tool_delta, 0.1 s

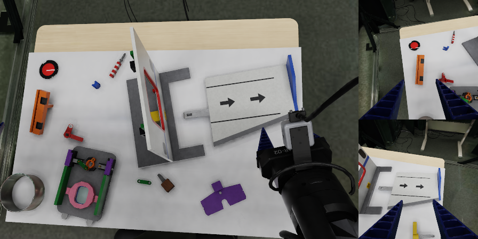R 114 647 118, -16 62 77, 98 0 20, 57. L -519 652 146, 14 71 70, 98 1 -20, 60. Camera 856, -13 97 21, 99 13 0

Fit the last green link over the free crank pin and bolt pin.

R471499478502492498501 L500500500500500500499
